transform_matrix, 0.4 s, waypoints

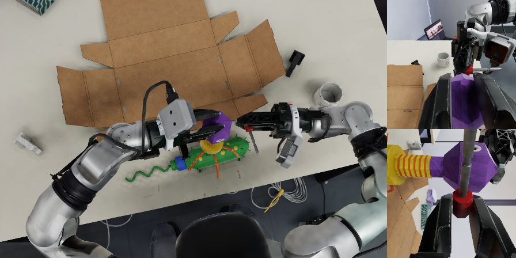R 266 -103 219, 21 98 0, 1 0 100, 14. L 265 -51 269, 5 -97 -24, -100 -5 0, 21. Camera 76 37 933, 27 -6 -96, -23 -97 0
right matrix: -0.977 0.010 0.212 0.266 0.212 -0.001 0.977 -0.103 0.010 1.000 -0.001 0.219; gripper: 0.014
left matrix: 0.015 -0.999 0.050 0.265 -0.241 -0.052 -0.969 -0.051 0.970 0.003 -0.242 0.269; gripper: 0.021

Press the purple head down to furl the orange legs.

right matrix: -0.977 0.015 0.214 0.266 0.214 0.001 0.977 -0.103 0.015 1.000 -0.004 0.219; gripper: 0.000
left matrix: 0.021 -0.999 0.047 0.263 -0.265 -0.051 -0.963 -0.051 0.964 0.008 -0.266 0.247; gripper: 0.020
